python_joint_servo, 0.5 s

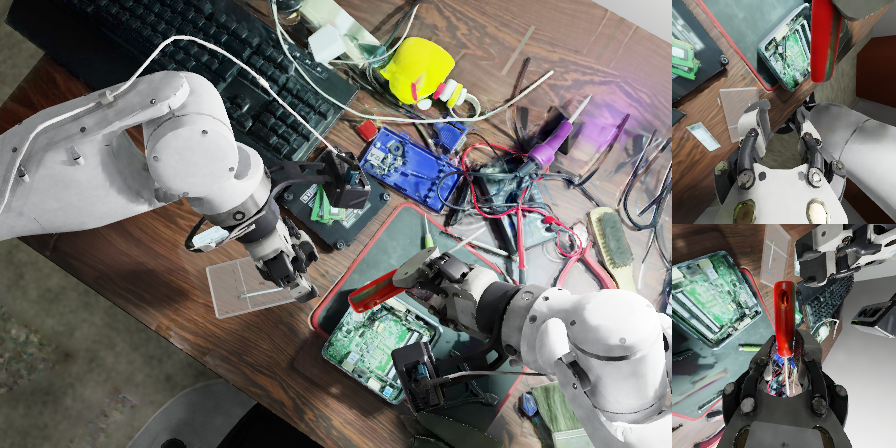R joints -21 -49 6 -97 -117 -36 -28, 371 18 133, -5 76 -64, 36 61 70, 24. L joints 60 -45 -53 -109 9 4 -81, 304 121 120, -13 -55 -83, -51 -68 53, 33. Camera 221 20 894, 20 13 -97, 54 -84 0
right.servo_j([-0.366, -0.849, 0.098, -1.685, -2.042, -0.627, -0.481])
right.gripper.move(0.024)
left.servo_j([1.043, -0.793, -0.926, -1.904, 0.150, 0.074, -1.410])
left.gripper.move(0.033)

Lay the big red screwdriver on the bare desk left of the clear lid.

right.gripper.move(0.000)
left.servo_j([0.887, -0.884, -0.867, -1.636, -0.175, 0.046, -1.435])
left.gripper.move(0.050)
